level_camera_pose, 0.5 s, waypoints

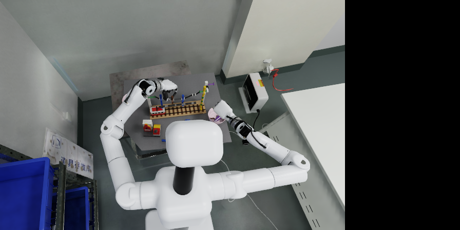R 258 1027 590, -11 92 37, -70 -33 63, 35, tips -39 123 190, -44 175 207, -50 121 152, -70 125 143, -91 131 136. L -25 946 640, 27 94 -21, 62 -1 78, 12, tips 22 104 201, 22 153 212, 33 118 159, 55 122 155, 77 127 151. Camera 1124, -2 88 48, 100 2 0
R565757397489592537430467563035t500500500i500500500m500500500r500500500l500500500 L494737410527594479562499578012t500500500i500500500m500500500r500500500l500500500

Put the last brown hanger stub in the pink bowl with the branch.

R565757398489592537430467563040t500501500i500499500 L494733409527594479562499578000
